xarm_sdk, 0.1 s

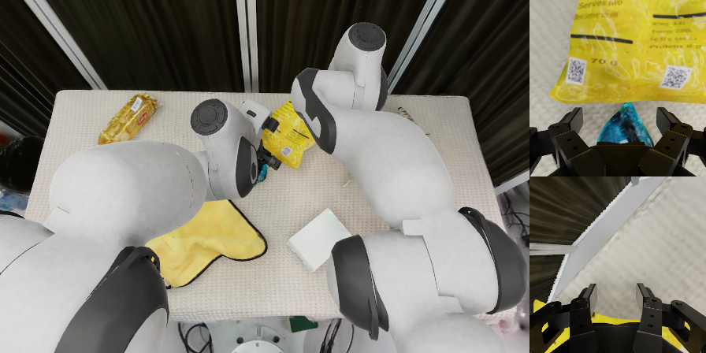R 805 -149 25, 19 3 -98, -66 -74 -15, 45. L 634 33 27, 24 -24 -94, -53 -84 8, 82. Camera 252 -5 849, 37 2 -93, 8 -100 0
right.set_servo_cartesian([805.0, -149.4, 24.8, -171.3, -7.1, -43.1])
right.set_gripper_position(447)
left.set_servo_cartesian([634.2, 33.3, 27.2, 175.0, -19.3, -30.4])
left.set_gripper_position(819)

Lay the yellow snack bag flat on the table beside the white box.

right.set_servo_cartesian([802.1, -140.8, 22.9, -171.8, -6.7, -43.0])
right.set_gripper_position(448)
left.set_servo_cartesian([649.8, 21.8, 20.2, 175.1, -20.9, -30.5])
left.set_gripper_position(822)
